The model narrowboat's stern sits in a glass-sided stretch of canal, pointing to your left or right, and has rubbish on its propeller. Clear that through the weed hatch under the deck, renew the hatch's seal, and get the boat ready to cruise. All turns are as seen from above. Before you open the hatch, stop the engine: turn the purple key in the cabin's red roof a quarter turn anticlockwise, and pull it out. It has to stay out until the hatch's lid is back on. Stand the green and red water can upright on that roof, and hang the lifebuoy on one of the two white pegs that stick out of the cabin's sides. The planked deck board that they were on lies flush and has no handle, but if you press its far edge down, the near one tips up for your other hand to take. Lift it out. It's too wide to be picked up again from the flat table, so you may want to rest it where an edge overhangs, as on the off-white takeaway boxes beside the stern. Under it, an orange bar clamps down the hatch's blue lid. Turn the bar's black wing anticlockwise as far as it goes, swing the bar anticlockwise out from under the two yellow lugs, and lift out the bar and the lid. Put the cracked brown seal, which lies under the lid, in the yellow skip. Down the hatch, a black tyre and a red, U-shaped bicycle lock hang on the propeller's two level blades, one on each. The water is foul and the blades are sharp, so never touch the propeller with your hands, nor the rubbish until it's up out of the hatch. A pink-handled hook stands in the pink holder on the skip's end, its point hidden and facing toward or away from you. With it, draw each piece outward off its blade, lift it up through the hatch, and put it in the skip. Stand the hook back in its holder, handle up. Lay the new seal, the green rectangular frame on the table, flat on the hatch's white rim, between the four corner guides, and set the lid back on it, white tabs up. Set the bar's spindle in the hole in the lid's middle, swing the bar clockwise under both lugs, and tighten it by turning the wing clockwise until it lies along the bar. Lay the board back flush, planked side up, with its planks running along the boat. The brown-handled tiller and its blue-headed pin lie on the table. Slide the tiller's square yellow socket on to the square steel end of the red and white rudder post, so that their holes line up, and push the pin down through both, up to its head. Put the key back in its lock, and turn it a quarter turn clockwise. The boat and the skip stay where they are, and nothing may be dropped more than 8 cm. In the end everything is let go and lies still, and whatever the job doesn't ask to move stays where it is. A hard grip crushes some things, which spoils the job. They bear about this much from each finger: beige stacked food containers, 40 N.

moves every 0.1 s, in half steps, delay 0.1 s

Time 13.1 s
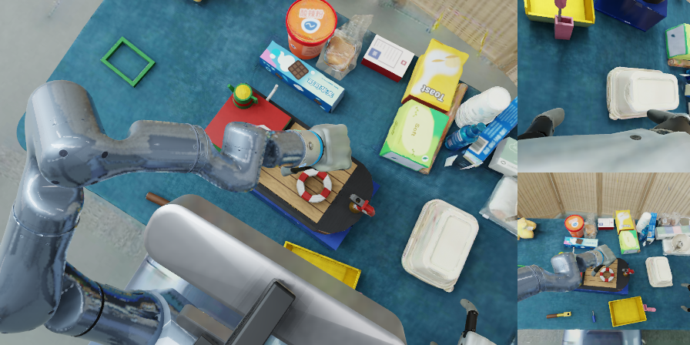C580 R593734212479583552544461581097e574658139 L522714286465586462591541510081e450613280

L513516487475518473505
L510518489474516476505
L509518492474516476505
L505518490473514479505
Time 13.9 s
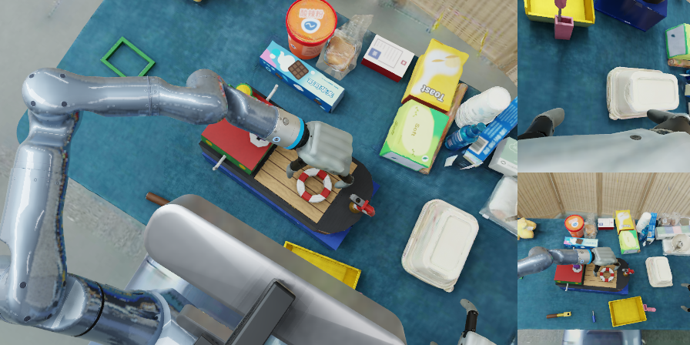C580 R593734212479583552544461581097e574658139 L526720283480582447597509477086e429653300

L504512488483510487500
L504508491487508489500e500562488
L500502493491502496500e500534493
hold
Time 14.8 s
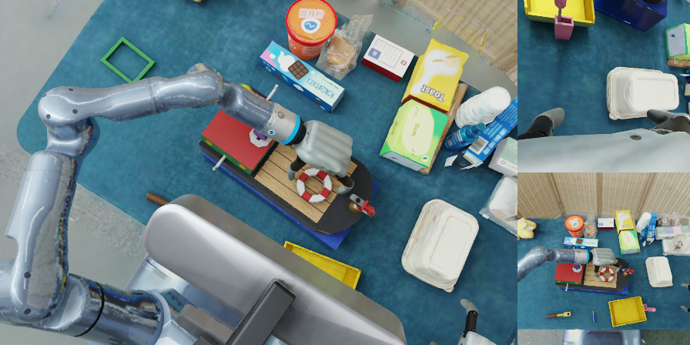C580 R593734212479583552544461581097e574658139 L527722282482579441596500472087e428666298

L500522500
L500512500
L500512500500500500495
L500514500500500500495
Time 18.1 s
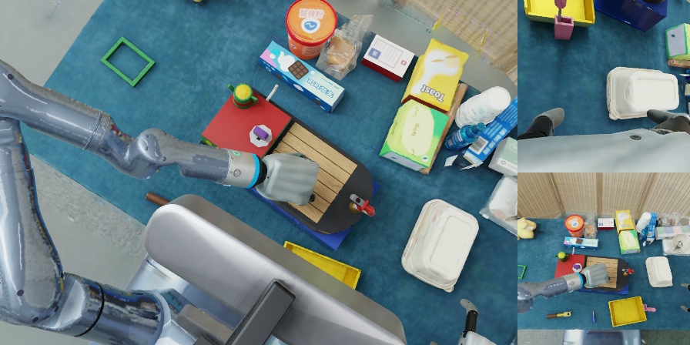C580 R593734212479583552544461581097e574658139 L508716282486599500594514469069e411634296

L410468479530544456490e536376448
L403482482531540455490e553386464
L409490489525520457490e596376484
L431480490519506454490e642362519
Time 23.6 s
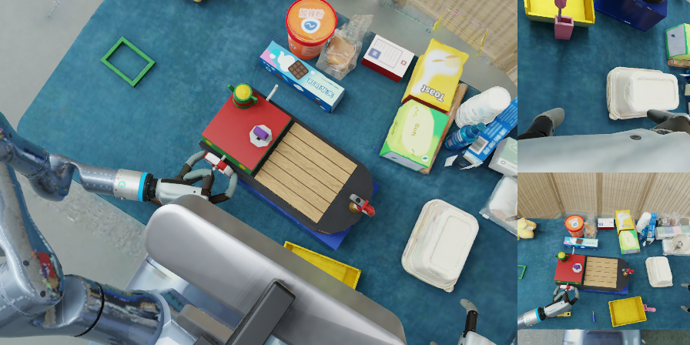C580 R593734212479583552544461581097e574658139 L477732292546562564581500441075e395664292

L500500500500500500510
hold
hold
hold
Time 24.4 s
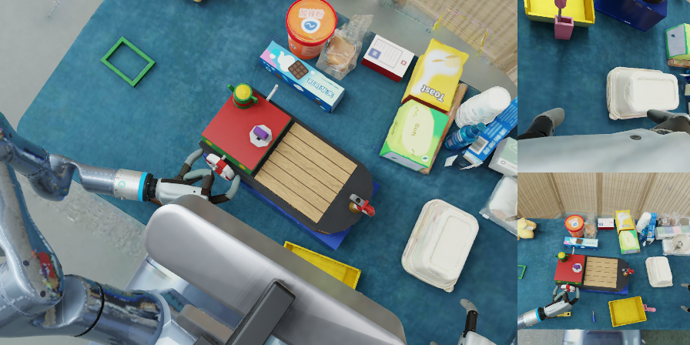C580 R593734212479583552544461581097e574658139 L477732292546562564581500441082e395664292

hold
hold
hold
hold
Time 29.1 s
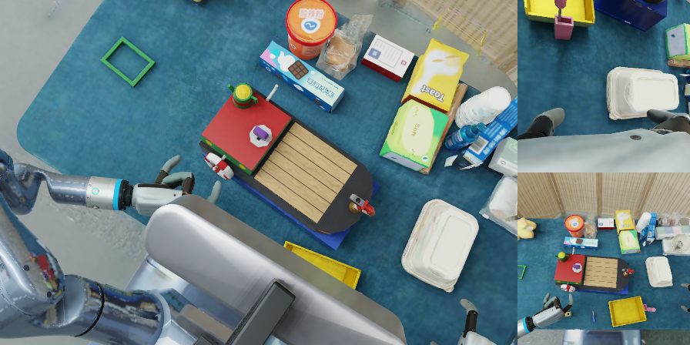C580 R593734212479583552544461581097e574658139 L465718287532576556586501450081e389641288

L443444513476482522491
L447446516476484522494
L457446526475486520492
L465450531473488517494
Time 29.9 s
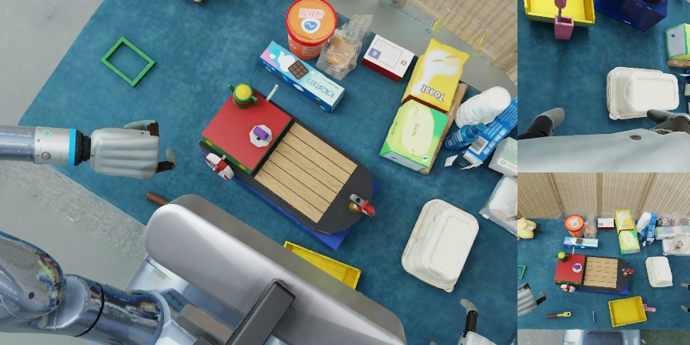C580 R593734212479583552544461581097e574658139 L449700299500599516595505468058e396605273

L511476557473498505493
L514486547479500503494
L514492536480500502500
L511496522488502500500
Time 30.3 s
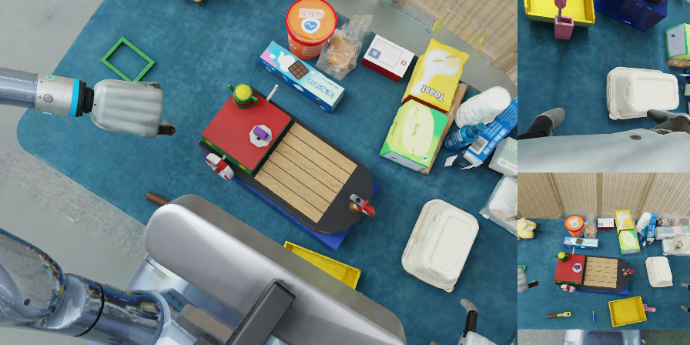C580 R593734212479583552544461581097e574658139 L450697309496600497596503472050e399605275

L509496515491502501495
L508496516489500502495e499514514
L509496518491500501500e497516514
L504500514493500500500
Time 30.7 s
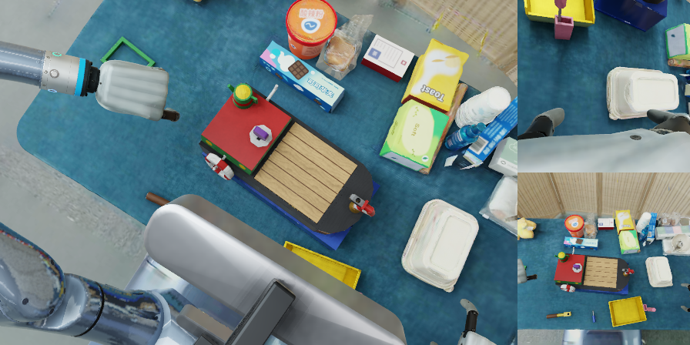C580 R593734212479583552544461581097e574658139 L452696314496599490596501472045e400608279

L504500511493500500500
L505500509493500500500
L506498510494502501500
L506496510494502501500
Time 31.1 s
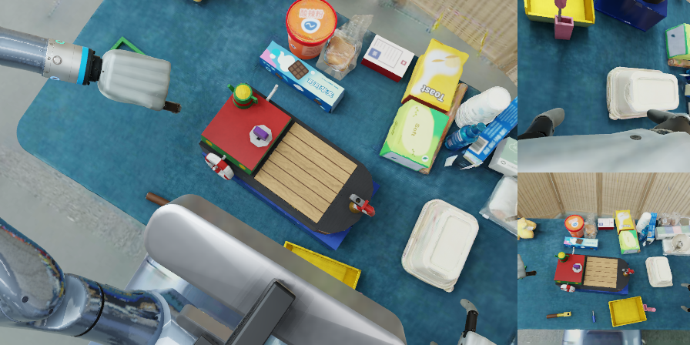C580 R593734212479583552544461581097e574658139 L452696316495599485596501473045e401610281

L503498505
hold
hold
hold
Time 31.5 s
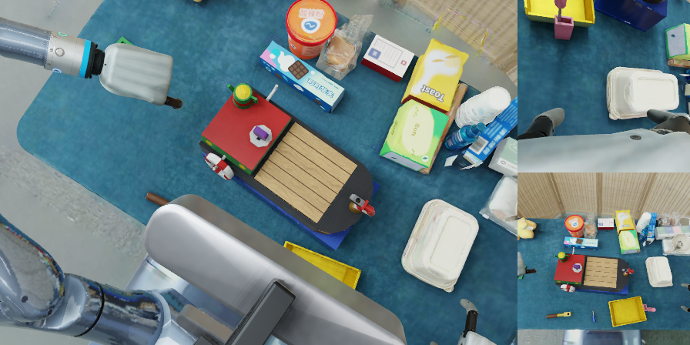C580 R593734212479583552544461581097e574658139 L453696317495599484596501472045e402609281

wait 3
L511496484499502514500
L523492468501506529500
L534484470510508536500
L534482475513508537500
L539470491522506533500
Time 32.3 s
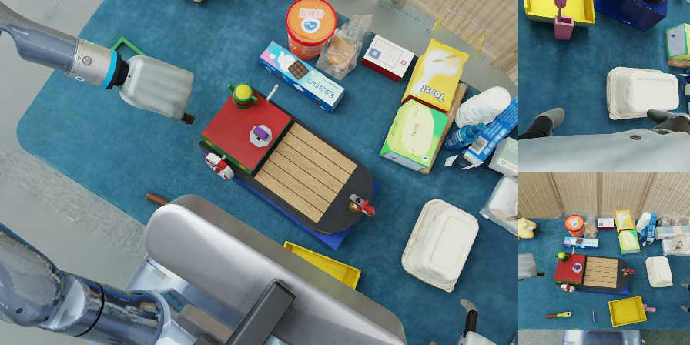C580 R593734212479583552544461581097e574658139 L458694309471595485592523469045e405602274

L540460501529502529500
L550444514536500518500
L557434522542500507500
L563424523543500498500
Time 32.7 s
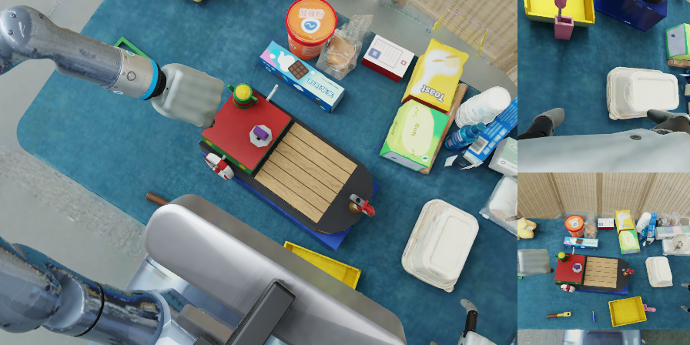C580 R593734212479583552544461581097e574658139 L468684310457590504588543478045e406595265

L566418521543500490500
L570412516541500482500
L573408512539504479500
L573406501534504475500
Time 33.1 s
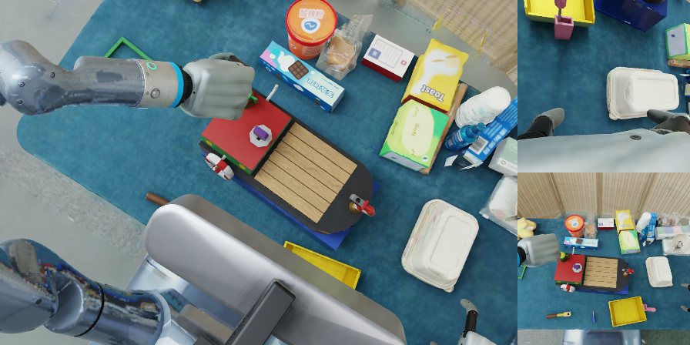C580 R593734212479583552544461581097e574658139 L481667313466590528592538490045e401594259

L571406490530506473500
L569404482527510472500
L565404477525510471500
L562406467522510470500
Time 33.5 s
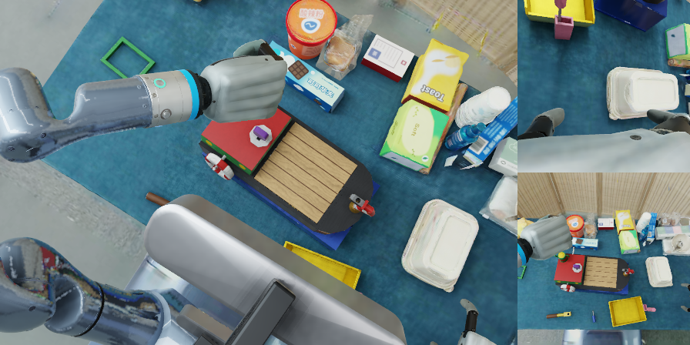C580 R593734212479583552544461581097e574658139 L495648309486588545598520491045e397595256

L560406464522514470500
L555408455521516469500
L550412444515516467500
L546412440515520470500
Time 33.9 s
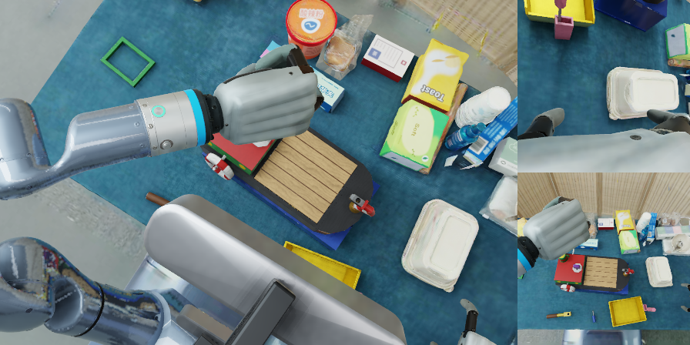C580 R593734212479583552544461581097e574658139 L508628298513581557598498481045e394596254

L542414438513520471500
L537420426509522472500
L534422421507524473500
L528426415508528474500
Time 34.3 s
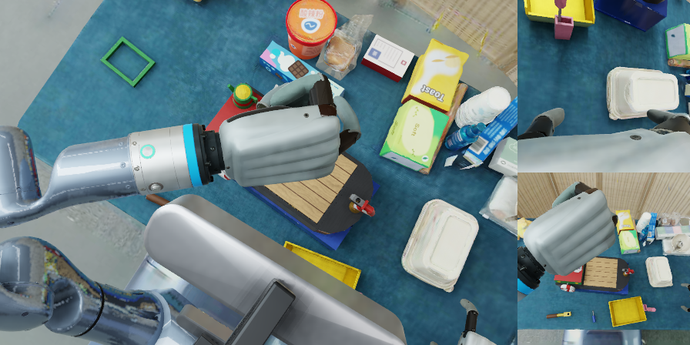C580 R593734212479583552544461581097e574658139 L515614285534574558593483467044e392597254

L525430410509532476500
L519442419509530480500
L512452430511526484500
L508460437509524488500
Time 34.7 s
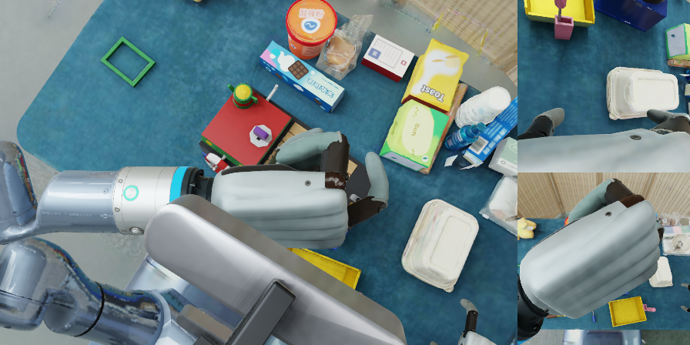C580 R593734212479583552544461581097e574658139 L519602269555566551581471449044e391598257

L507476461505514492500
L504482460508516493500
L503488440501526495500
L504486444506526494500
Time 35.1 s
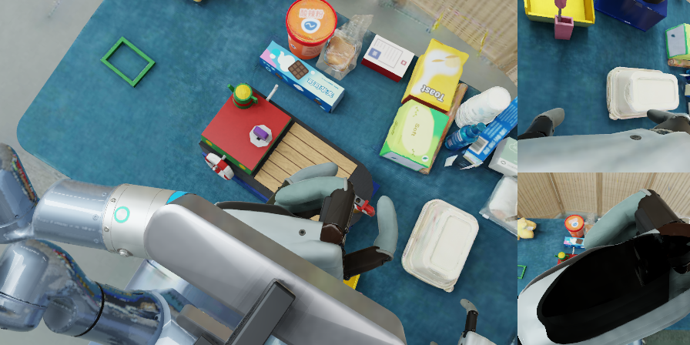C580 R593734212479583552544461581097e574658139 L520598258566562543571468438044e392598257

L504514472502524503500
L503542489498528513500
L500556519499518517500
L496556540496508516500
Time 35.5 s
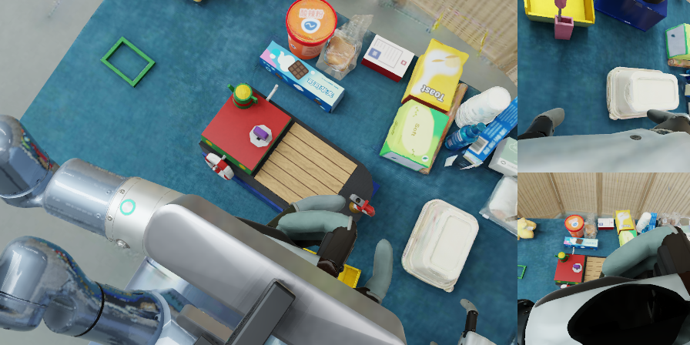C580 R593734212479583552544461581097e574658139 L521604255568567530562471427044e395596256

L495556550496502516500
L498536532497502511500
L494534532496500509500
L490544541493498511500
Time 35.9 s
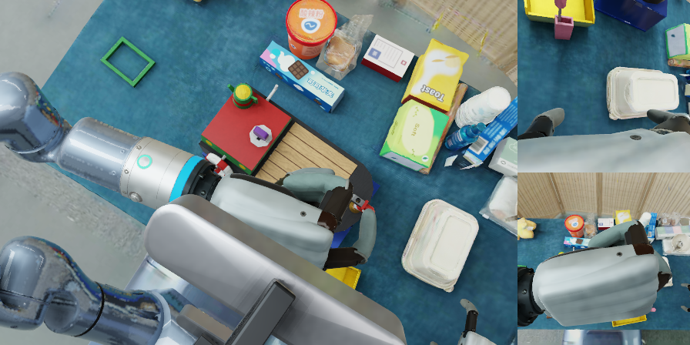C580 R593734212479583552544461581097e574658139 L520614264561575527564474427044e401593256

L488552554492496514500
L492534533496498509500
L487534533496496509500e506502510
L483542541493496511500e508502514
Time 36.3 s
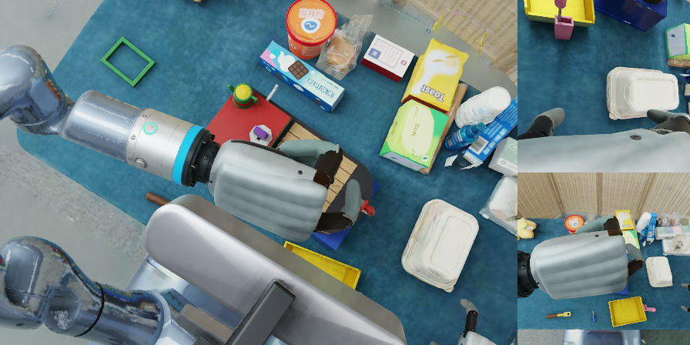C580 R593734212479583552544461581097e574658139 L518621271555579525567476429044e404592256

L480550556493494511500
L488534535495496508500
L485534533493496509500
L480540540493496511500
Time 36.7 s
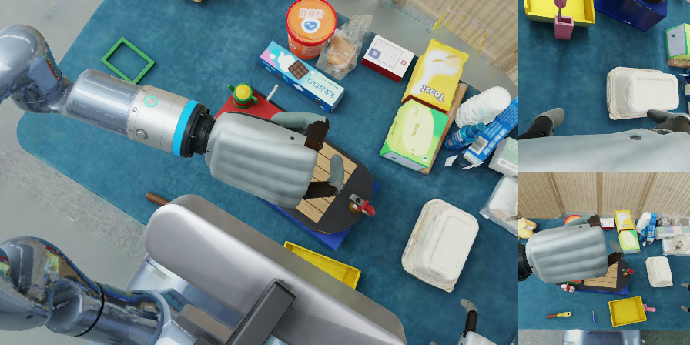C580 R593734212479583552544461581097e574658139 L515629280549584523570478432044e407592259

L477550551492494514500
L485532530495496508500
L480534528495494508500
L471542534492494510500
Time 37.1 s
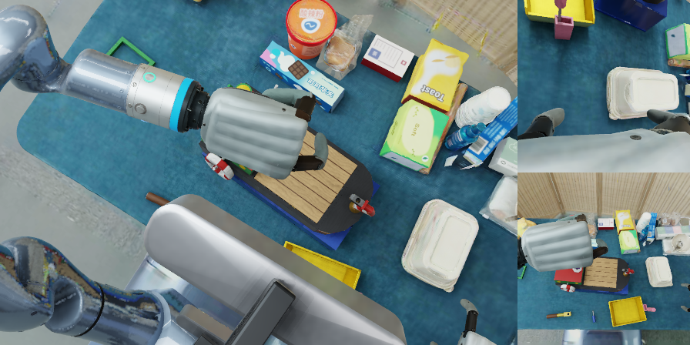C580 R593734212479583552544461581097e574658139 L510638289541589521575481437044e411592261

L467552546491492512500
L477534528493496509500
L475534524493496509500
L466542530492494510500
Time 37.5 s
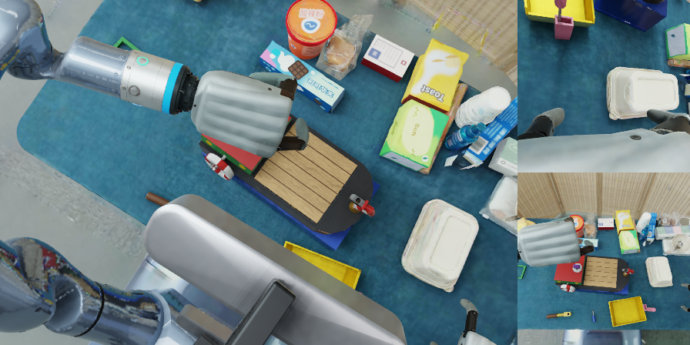C580 R593734212479583552544461581097e574658139 L506645294535592518578483440044e413593263

L460552538490492511500
L475532524492494507500
L472532524492494507500
L465540531493494509500
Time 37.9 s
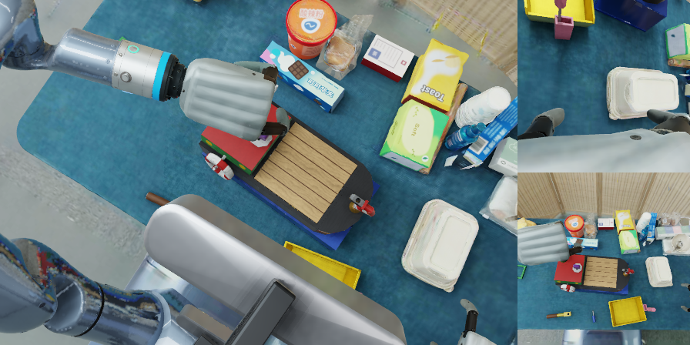C580 R593734212479583552544461581097e574658139 L499653300528595514582484445044e415594266

L458552539491492512500
L474534523493494509500
L471534518492494507500e498510515
L460540522491494508500
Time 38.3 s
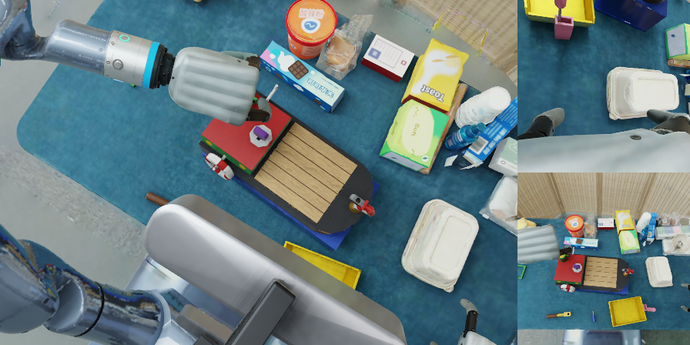C580 R593734212479583552544461581097e574658139 L493661306521597511585487450044e417596270

L452550529490492511500
L470532516492494507500
L465532512492494507500
L455540511491494508500
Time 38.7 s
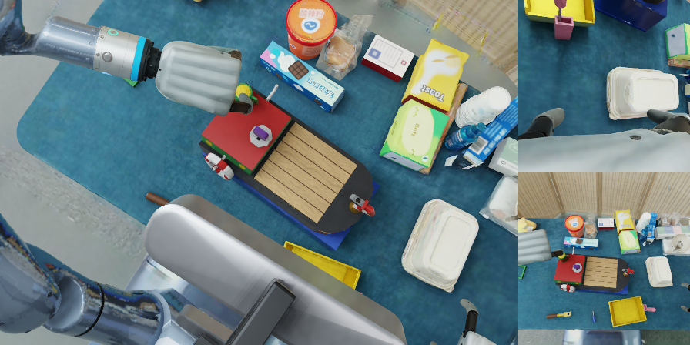C580 R593734212479583552544461581097e574658139 L485668310515599506588489454044e418598274

L445550517488492512500
L464530510492494507500
L462530507492494507500
L452538506489492509500
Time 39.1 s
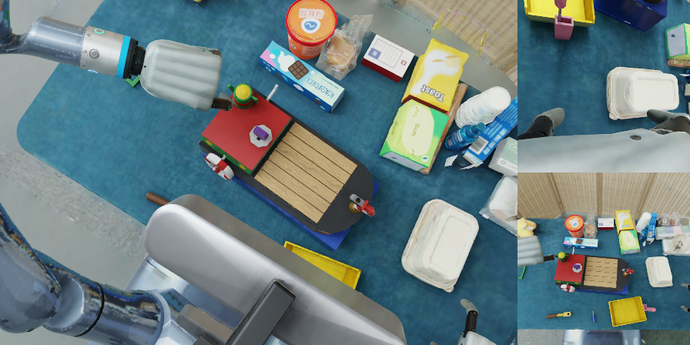C580 R593734212479583552544461581097e574658139 L476676313509600500591492459044e418601277

L442548509487490510500
L464530506492494507500
L462530507492494507500
L456536508491494508500
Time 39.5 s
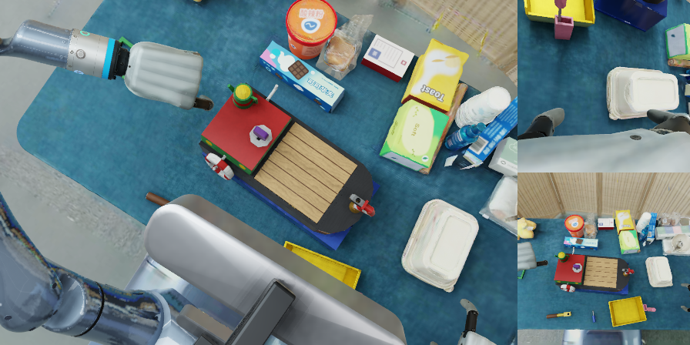C580 R593734212479583552544461581097e574658139 L466685315502600493594496465044e417605281

L451542508489492509500
L463532504491494505500
L467524503493496504500
L474520504495496503500
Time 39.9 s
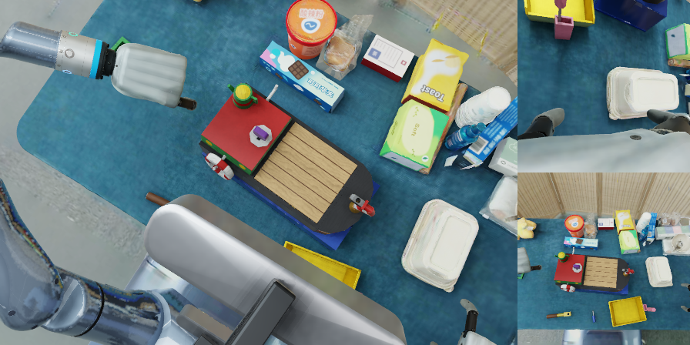C580 R593734212479583552544461581097e574658139 L459691316498599488595498468044e417608284

L479516503496496505500
L483512503
L486510504497498502500
L487510501
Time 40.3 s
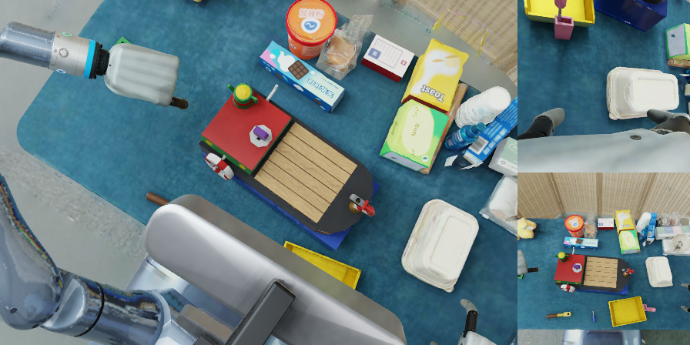C580 R593734212479583552544461581097e574658139 L455694316496599485596499470044e416610286

L489508502498498501500
L491508501
L489508502498498501500
L492506502
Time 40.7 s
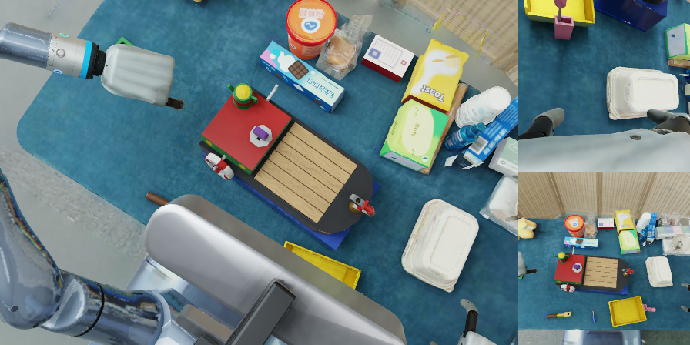C580 R593734212479583552544461581097e574658139 L453696316495599484596500471044e416611287

hold
hold
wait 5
L528508492505506497500
L555516486511510496500
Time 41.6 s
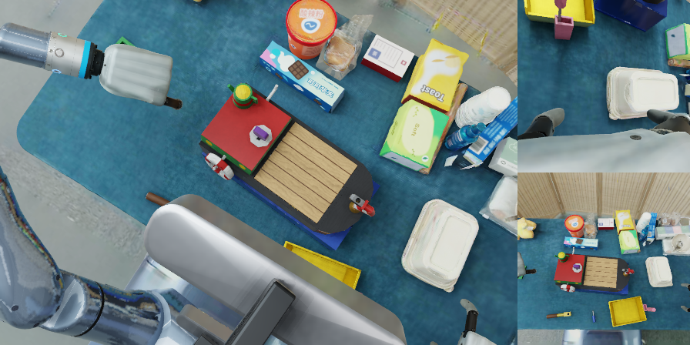C580 R593734212479583552544461581097e574658139 L456697316496599487595500469044e417612287

L553514487509510495500
L552514490509510495505
L562520486513512494505
L569520482513514494500
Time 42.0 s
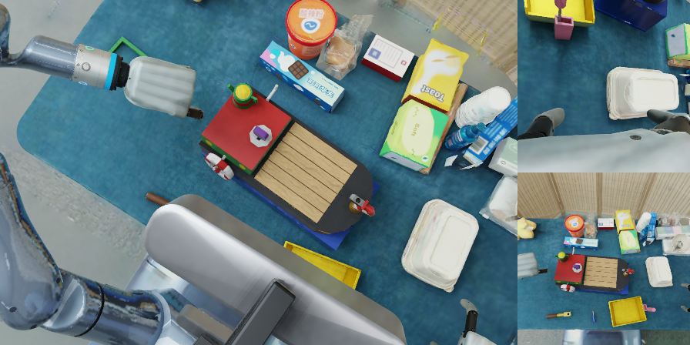C580 R593734212479583552544461581097e574658139 L468701313499600496592499461044e421612288

L569520482513514494500
L569520482514514492500
L567520483512514493500
L567520483513514494507
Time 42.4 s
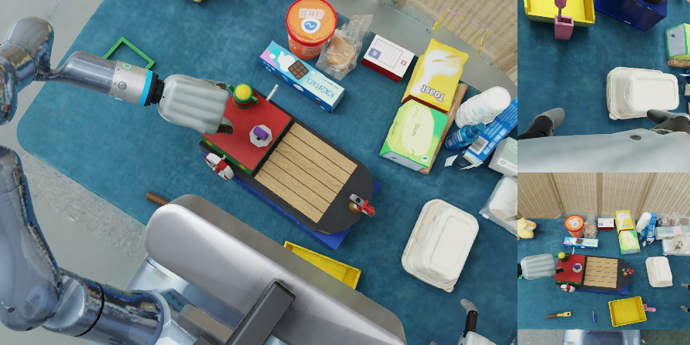C580 R593734212479583552544461581097e574658139 L479704310504600504588499453044e426614289

L566518481513514494507
L557516482509510495500
L542512489507508496500
L534510491505506497506
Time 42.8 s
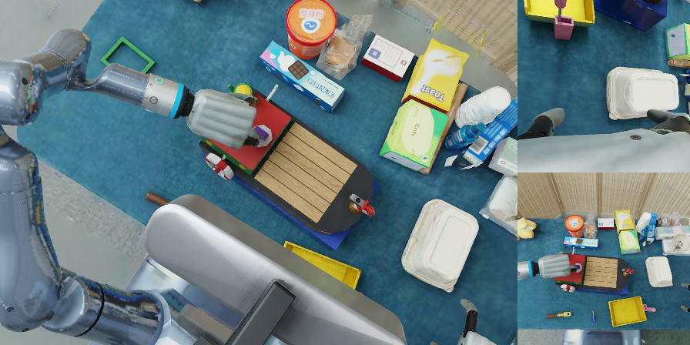C580 R593734212479583552544461581097e574658139 L491708308508599511584499446045e431616290

L531508493505506497506
L526508493505506497500
L522506494505504497500
L517504494503504498500
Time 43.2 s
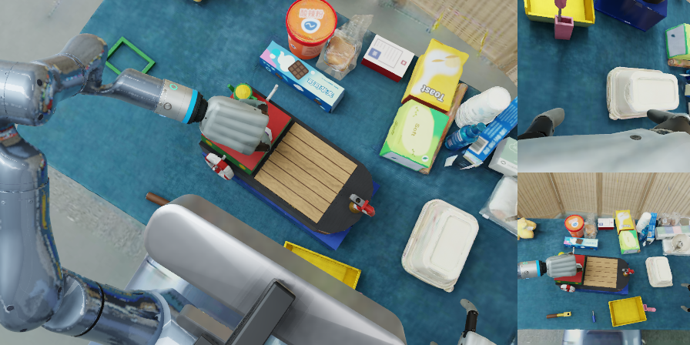C580 R593734212479583552544461581097e574658139 L496709307511598515583500444047e433618291

L516504495
L516504495502504499500
L516502495503504498500
L516502495
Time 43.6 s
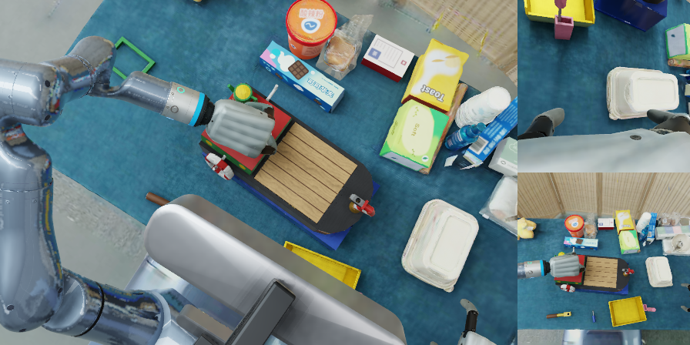C580 R593734212479583552544461581097e574658139 L498710306512598516581500442047e435619291

L511502498
L505500497
hold
hold
